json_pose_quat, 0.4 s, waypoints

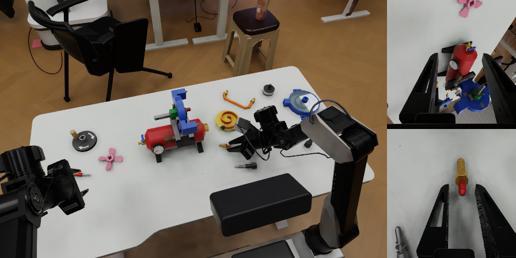R 362 -150 15, 38 66 -65, 83 -56 -8, 27. L 273 315 199, 50 -17 -85, 86 16 48, 46. Camera -51 109 805, 55 -16 -82, -27 -96 0
{"right": {"position": [0.362, -0.150, 0.015], "rotation": [0.229, -0.808, -0.412, -0.353], "gripper": 0.027}, "left": {"position": [0.273, 0.315, 0.199], "rotation": [0.254, 0.637, 0.719, 0.110], "gripper": 0.046}}

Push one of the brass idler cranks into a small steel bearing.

{"right": {"position": [0.364, -0.150, 0.017], "rotation": [0.231, -0.807, -0.411, -0.355], "gripper": 0.000}, "left": {"rotation": [0.253, 0.638, 0.719, 0.109]}}
